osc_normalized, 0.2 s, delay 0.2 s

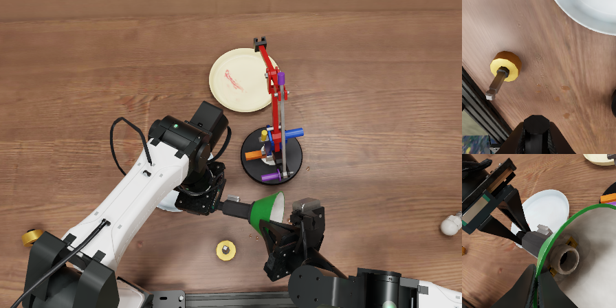R 141 -13 205, 67 57 -48, 30 -80 -52, 4. L 198 83 140, -23 -21 -95, 93 -32 -15, 15. Camera 36 40 917, 32 1 -95, -2 -100 -1

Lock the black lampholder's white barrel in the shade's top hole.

[0.050, -0.007, 0.037, 0.103, 0.286, -0.076, 1.00, -0.004, -0.008, -0.005, -0.002, -0.008, -0.006, 1.00]
